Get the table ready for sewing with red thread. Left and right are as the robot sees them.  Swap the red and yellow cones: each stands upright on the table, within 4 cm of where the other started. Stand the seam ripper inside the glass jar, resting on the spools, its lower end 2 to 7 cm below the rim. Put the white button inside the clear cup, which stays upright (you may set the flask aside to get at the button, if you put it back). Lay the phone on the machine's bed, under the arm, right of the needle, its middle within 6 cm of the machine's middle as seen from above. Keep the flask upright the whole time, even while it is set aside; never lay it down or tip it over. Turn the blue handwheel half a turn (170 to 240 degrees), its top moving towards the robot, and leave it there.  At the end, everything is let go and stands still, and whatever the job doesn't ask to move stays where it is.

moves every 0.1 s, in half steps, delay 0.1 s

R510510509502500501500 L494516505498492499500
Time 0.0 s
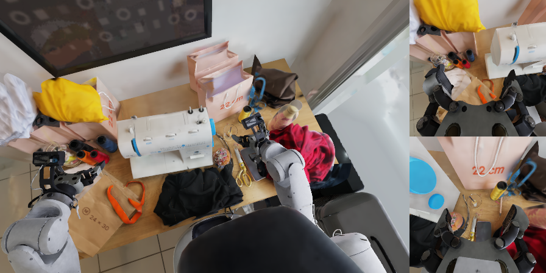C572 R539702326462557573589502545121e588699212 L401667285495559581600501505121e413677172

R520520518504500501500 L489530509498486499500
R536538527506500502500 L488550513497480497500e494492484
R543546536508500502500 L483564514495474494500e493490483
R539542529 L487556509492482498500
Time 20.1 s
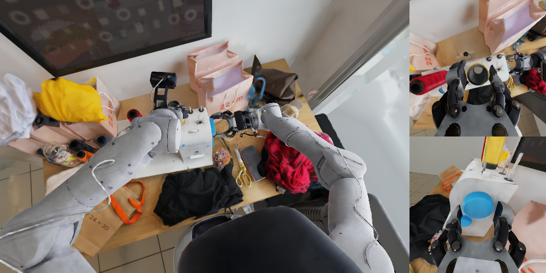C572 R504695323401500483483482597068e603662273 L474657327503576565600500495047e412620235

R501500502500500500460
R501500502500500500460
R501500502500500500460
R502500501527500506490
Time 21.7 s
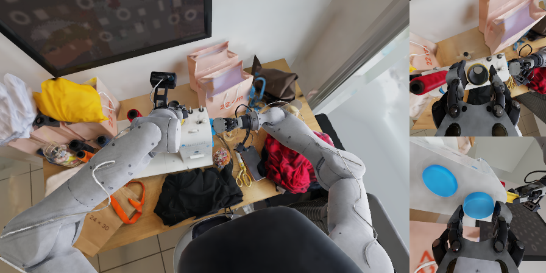C572 R504697323401500483504404473068e603663272 L474657327503576565600500495047e412621235

R500496500502500501519e499508496
R500498500500500500517e499508496
hold
R497502497
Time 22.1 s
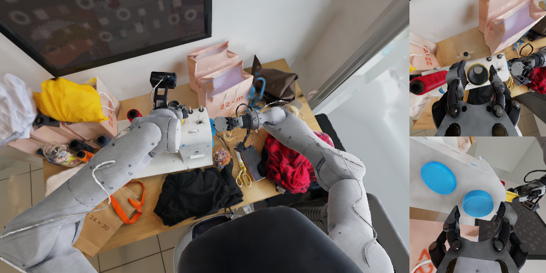C572 R505696324401500484504404472085e603664272 L474657327503576565600500495047e412621235

hold
hold
hold
hold
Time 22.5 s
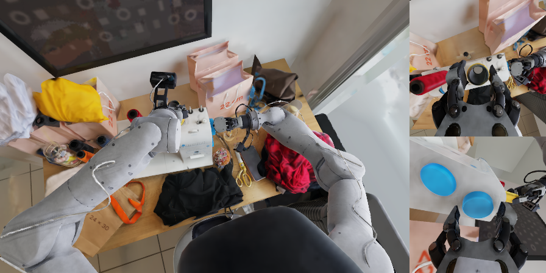C572 R504696323401500483505404472085e603664272 L474657327503576565600500495047e412621235

hold
hold
R513506483 L497480495
R529510467 L493460494
R537514461 L475450480498492501490
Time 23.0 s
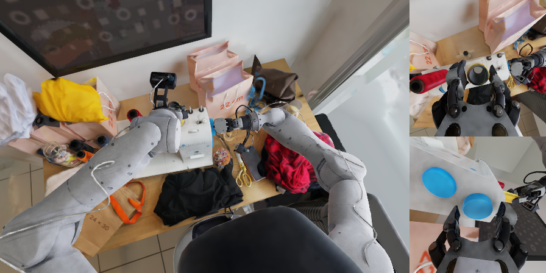C572 R505697321401500483505404473085e605664271 L474657326503577564600500495047e412620235

R535514460499502502500 L455448468497484503490
R522508475 L469464478499490504490
R514506488494506500500 L467478478501494502490
R509498497492512500500 L453488463499492504490
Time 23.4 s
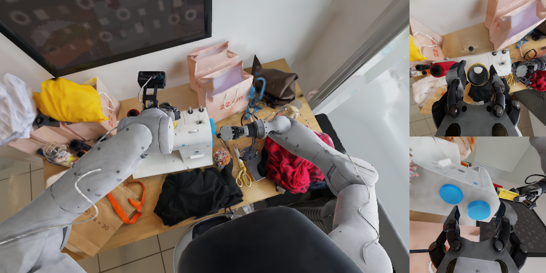C572 R510699315401499485505403474085e613663266 L467650320497579561600501503047e409614231

R512500493488514498500 L440486457499488504490
R510502495492508500500 L462484474501494502490
R511502499487510500500 L460488473501494502490e476476463
R510500503484516499500 L450492466501492502490e470476453
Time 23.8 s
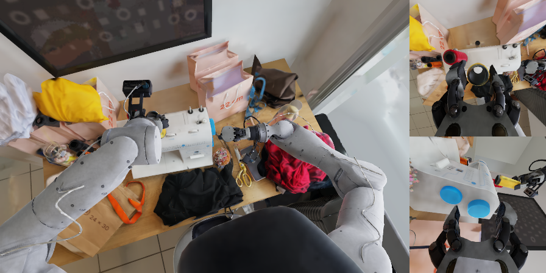C572 R512698315400498493503402482085e617662263 L458650312493581558600503508047e403612224

R512502502482518499500 L434490461501490504490
R511502499490510499500 L459490475501494502490
R510502501487510500500 L459494477501494502490
R508502509484516499500 L445498473501494502490
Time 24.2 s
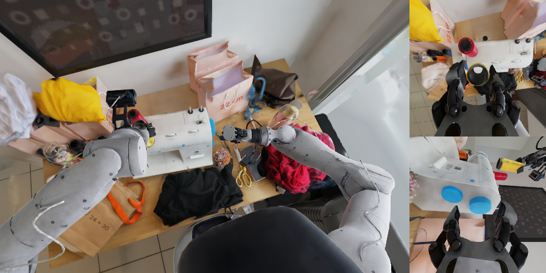C572 R513698315400499502501400491085e621661261 L449650307489581557599505513047e399610216

R508504507482518499500 L432500469501492504490
R508502502489510501500e513502483 L456498480503494503490e483486459
R510504503489510501500e511504484 L455502482503494503490e485488460
R510504509483516501500 L442504478503492505490
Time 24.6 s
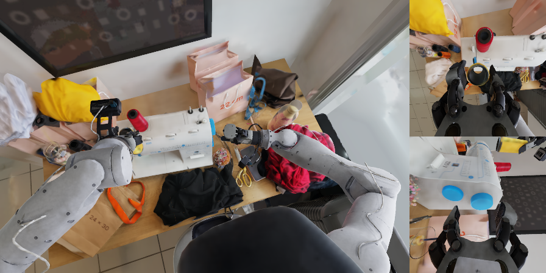C572 R514699316401499511501400501085e624661258 L439652301485582556598506518047e394610208

R510506509481518501500 L430508475501490502490
R507504504489510501500 L457502485501494502490
R508504507487510500500 L453508488503494503490
R509506511483516501500 L446518486503494503490
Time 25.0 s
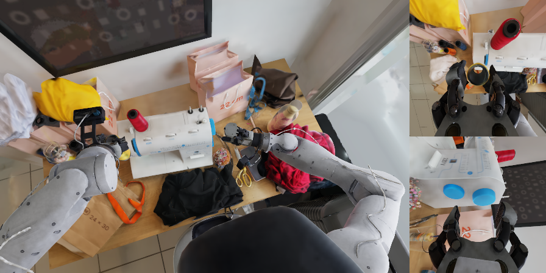C572 R515700318402501522502401513085e626660256 L427655296481581555597508523047e391612199

R511510512483518501500 L430526483503490503490
R509508505489510501500 L455514489501494502490
R511508505487510500500 L458520494501494502490
R513510512482516503500 L450528500504492501490
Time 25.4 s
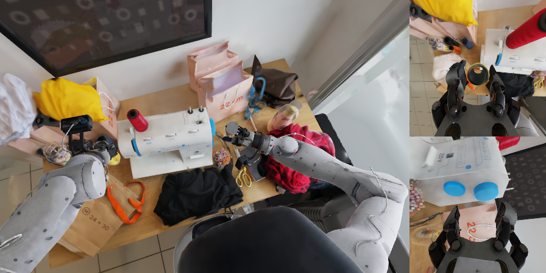C572 R517701320405502530504402521085e627660255 L418660294477581554596509527047e389614193

R516512511482518503500 L437540496504490501490
R511510505489510501500 L457524497503492503490
R513510506487510500500 L462528501501492502490
R515512513483516501500 L456536508504492501490
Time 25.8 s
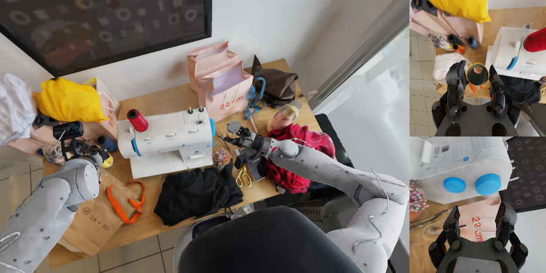C572 R519703322408505540509406532085e629660253 L408668293473580554594509533047e389618188

R517514512482516503500 L444550504504490501490
R513510506489510503500 L462532501502494501490
R514512508487512500493 L467534505502494501490
R517512512485516502493 L461540513506492500490
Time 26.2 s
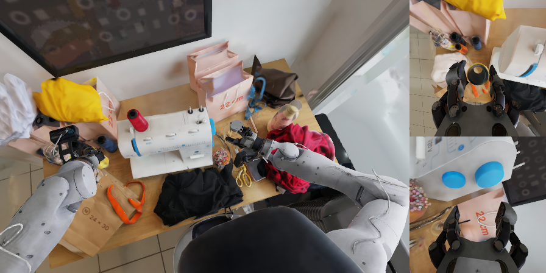C572 R521706324412508548514410541084e629660252 L400676294471579554592508538047e388620187

R522514511482516503495 L453556511504490499490
R517510507489510503500 L467536507502492501490
R517510507489512503491 L470536508502492501490
R521514513482516503491 L468544515506492502490
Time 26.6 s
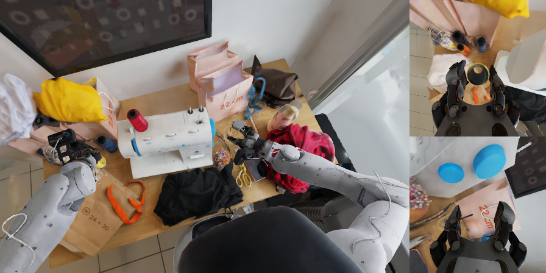C572 R524708325416511553519414547078e630659251 L393685295469579553590507543047e388623187

R524514511482516503494 L459558513504490501490
R516508509489510501500 L475538507502494501490
R519510508487512500490 L476538510502494499490e502526507
R524512511483516501491 L470546516504492499490e503532511
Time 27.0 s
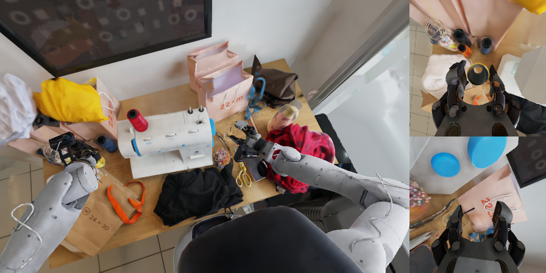C572 R528710328421515560526420554069e631659250 L387695297466578553587506548047e388626189

R526514512482516503494 L465562512504490499490
R519510508489510503500 L479538508502494499490
R520510508489512501490 L481538509502494499490
R526512512485516502491 L475546515506492500490
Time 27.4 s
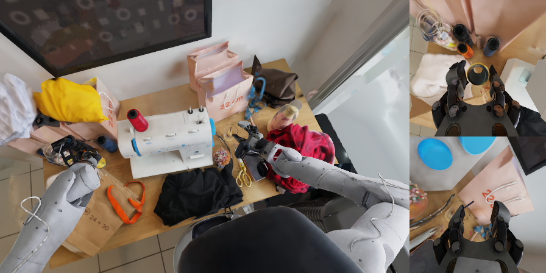C572 R532713330427520565532427560060e632658249 L382706298464577552585503553047e389631192

R527512514482516503494 L471564512504490499490
R520506510489510501500 L481542509502494501490
R522508511487512502490 L486540511502494501490
R529514515480518502490 L486550512504494499490
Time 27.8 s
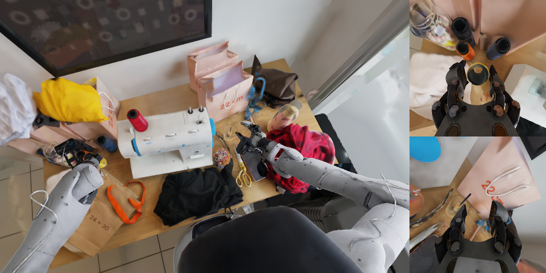C572 R536715332433526569540434563052e633657249 L378717299462577551581502558047e391636195

R527512514481518501494 L487554509502494499490
R528512517479520502490 L490544505
R535516521474524505491 L495534509
R539516524472526504485 L498518506
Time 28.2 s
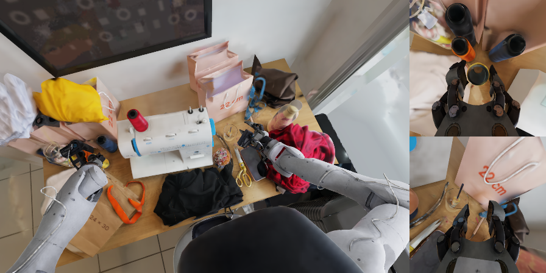C572 R541718335443537573550445567039e633656248 L376727300461577551580501561047e392641198

R536516526472526502490 L498502506
R530516526474524503489e494512500 L502502501500500500529
R525518526474524503494e489516503 L502502501500500500529
R524526524472526504500 L501500502500502500525
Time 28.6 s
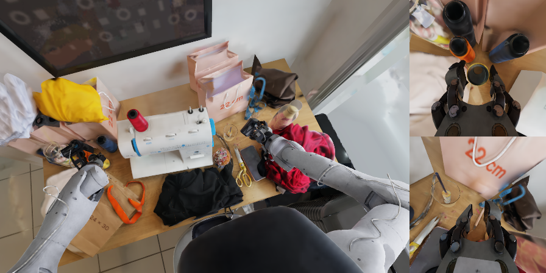C572 R549723340455551574563460566024e633657249 L376729301460576551579500561058e393642199

R520526523472526504500 L500494506502502501507
R519520527472526502500 L498494506
R517520526472528502500 L499494504
R517520526474528503500 L499496502
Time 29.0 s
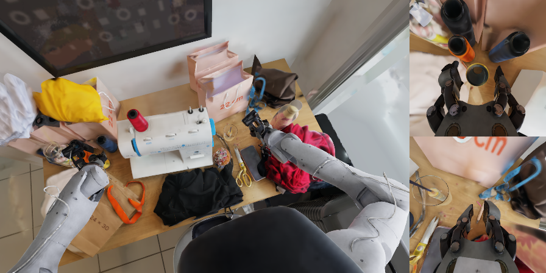C572 R554730344469568567577477559022e628661252 L376729301461576551580500560074e393643199

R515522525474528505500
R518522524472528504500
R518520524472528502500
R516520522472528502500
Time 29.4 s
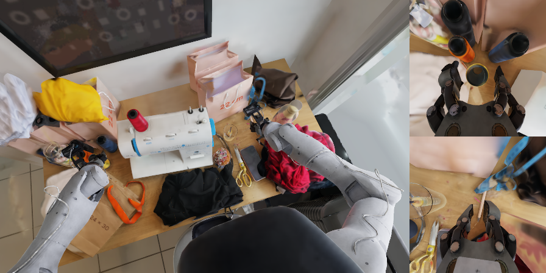C572 R557735347478579557586488549022e623664256 L376729301461576552580500560074e393643199

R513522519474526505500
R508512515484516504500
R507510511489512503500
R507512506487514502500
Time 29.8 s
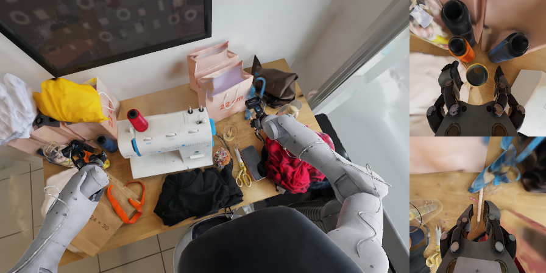C572 R560740350484587547592497538022e617666260 L376729301461576552580500560074e393643199

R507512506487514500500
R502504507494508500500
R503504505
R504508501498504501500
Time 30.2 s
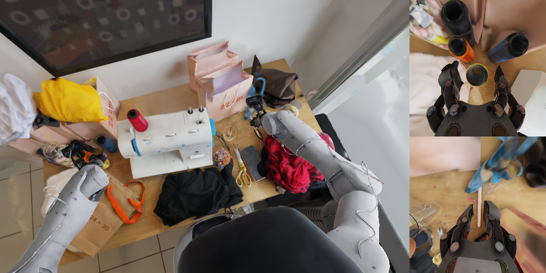C572 R561742351486590542595499532022e614667262 L376729301461576552580500560074e393643199

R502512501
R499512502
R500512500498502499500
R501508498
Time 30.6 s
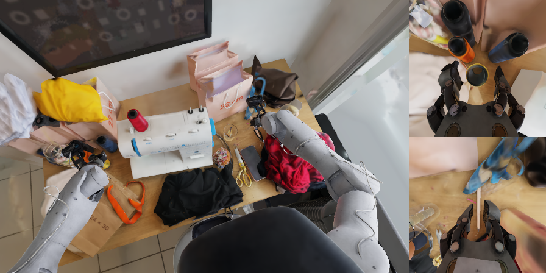C572 R561744351487590541595500530022e614668262 L376729301461576552580500560074e393643199

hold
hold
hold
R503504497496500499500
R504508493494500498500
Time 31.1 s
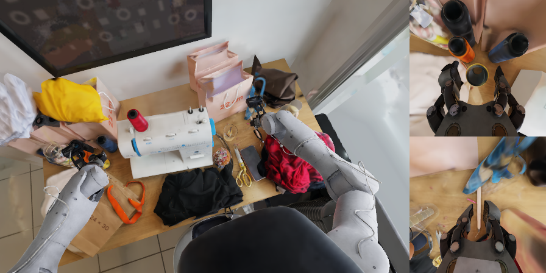C572 R561745351487591540595500530022e613668262 L376729301461576552580500560074e393643199

R502508492494500498500
R500504494
R500504494496500501500
R500506492
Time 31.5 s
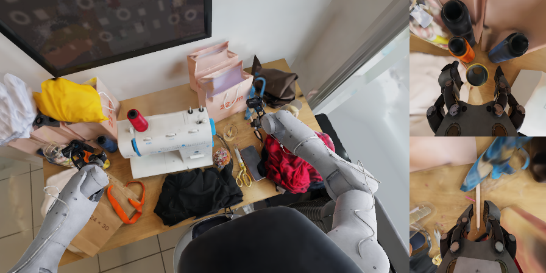C572 R562746349488592537595500530022e613668263 L376729301461576552580500560074e393643199

R502508492494500498500
R502506492
R500506494
R500508494496500499500
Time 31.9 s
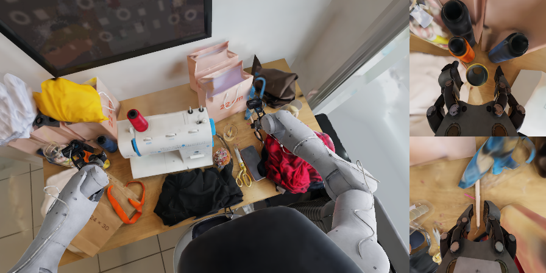C572 R563748348489593534596500530022e612668263 L376729301461576552580500560074e393643199

R503510490
R502512494
R500512500
R500512500
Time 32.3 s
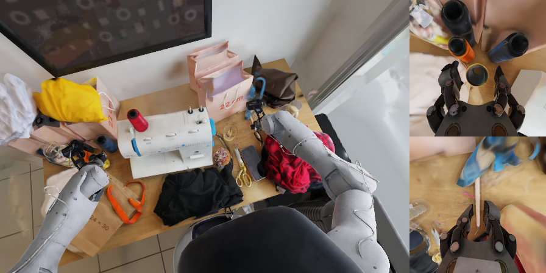C572 R563750347490594533596500529022e612668263 L376729301461576552580500560074e393643199

R499508498
R499506498
R499508498
R498508499
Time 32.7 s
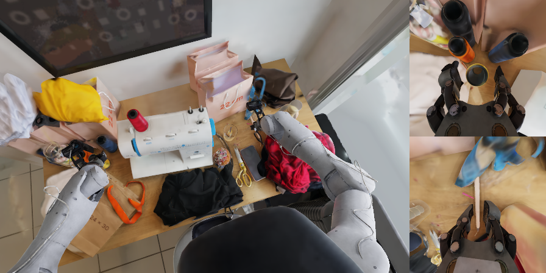C572 R563751347490594533596500529022e611669263 L376729301461576552580500560074e393643199

R498508499
R498508499
R498508499
R499510498
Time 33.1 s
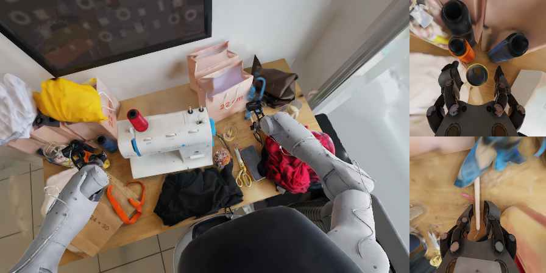C572 R563752347490594533596500529022e611669263 L376729301461576552580500560074e393643199

R499508498
R500500500
hold
hold
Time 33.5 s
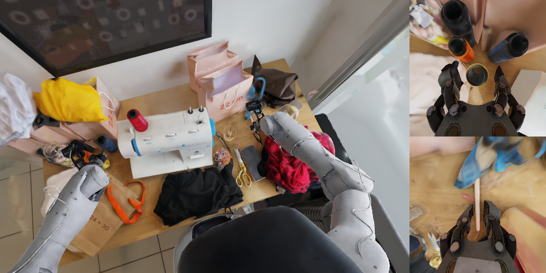C572 R563752347490594533596500529022e610670263 L376729301461576552580500560074e393643199

hold
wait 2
R500500500500500500478
R500500500500500500478
R500500500502500501489
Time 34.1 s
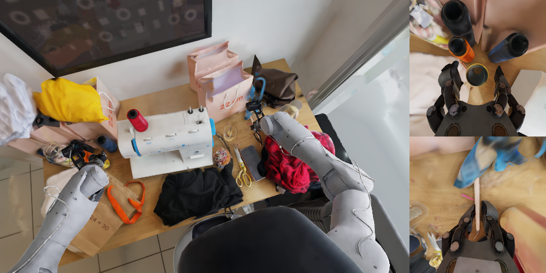C572 R563752347490594533596500529009e610669263 L376729301461576552580500560074e393643199

R499500502502500501494
R500500500500502500494
R502500501500502500494
hold
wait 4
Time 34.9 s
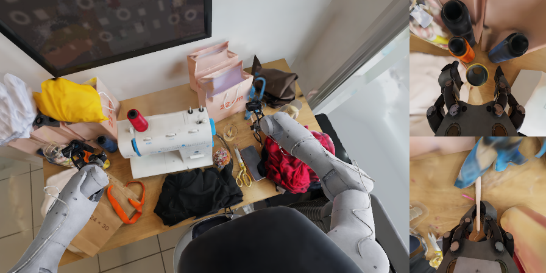C572 R563752347490594533596500529007e610670263 L376729301461576552580500560074e393643199

hold
R498496493494504498494
R498490485490510497494
R492484477484516497494
R488480471480520496494
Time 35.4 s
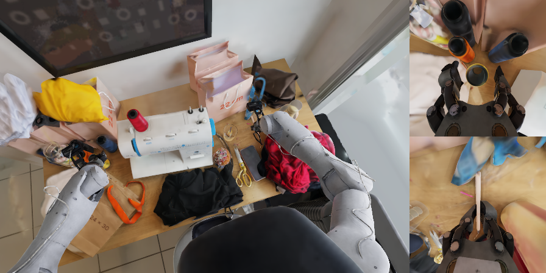C572 R564752344494596527598500521007e610669264 L376729301461576552580500560074e393643199

R484476476482516497494
R482476482487512500494
R479460481491508508494 L508484488
R473446473493504515494 L518466476
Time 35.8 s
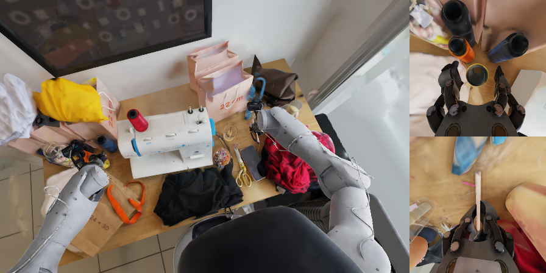C572 R562748339497598517599501512007e609668266 L376728301461576552580500560074e392642198

R466422473492504519494 L531440467504504501500
R459408469489504522494 L541422462509508505500
R451396477491504522494 L545416468517516512500
R450392485494504521494 L550418473525522516500
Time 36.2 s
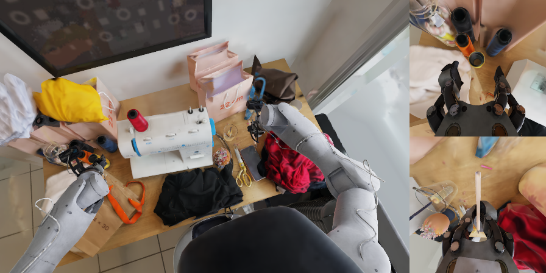C572 R554733332484598510598516507007e613665265 L382716294461572557582500557074e390636188

R448392491494504521494 L558422474525524516500
R447392495494504521494 L564424473525524516500
R443392502494504521494e498460529 L571422480524524518500
R438394504494504521494e490456533 L577426481524522518500
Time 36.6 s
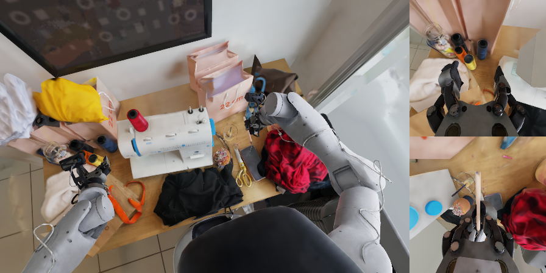C572 R543713329469595503595531502007e613661268 L394698290463555575590502543074e388630176

R443396514494504519494 L584428492525522516491
R439396515492504519494 L589432497524524518491
R430398517490504520494 L593436511524522518484
R428396518492504520494 L596442521524522518489
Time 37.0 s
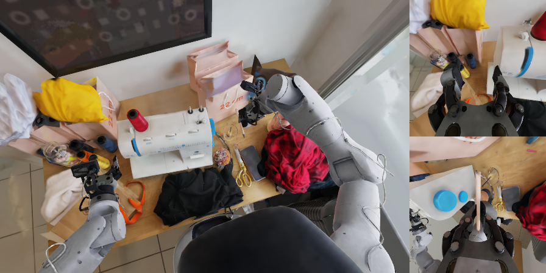C572 R531693330457590498590543496007e610654274 L410682290470535589595508529065e389628173

R437414516492504519494e469458533 L589456525521520515484
R446430513495502515494e475458526 L572466524516514511489
R456440516497502511494 L566468524514514510493e503536530
R468458509498502508494 L547478516511510505500e504530516
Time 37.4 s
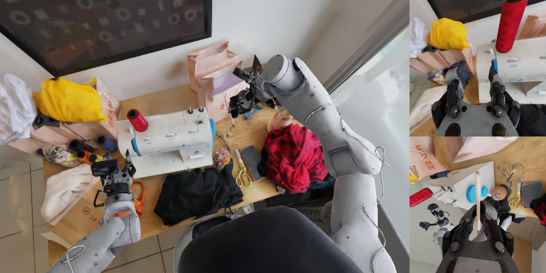C572 R520678333446584494584554491007e603648279 L426673294479519596597516518047e389633179

R463460506495502509494 L542482513509508505490
R452454506492502512494 L553476518512510510490
R441442507493502515494e470466518 L564468523516510511493e515562521
R459460504497500510494e486466512 L540484514509506505500
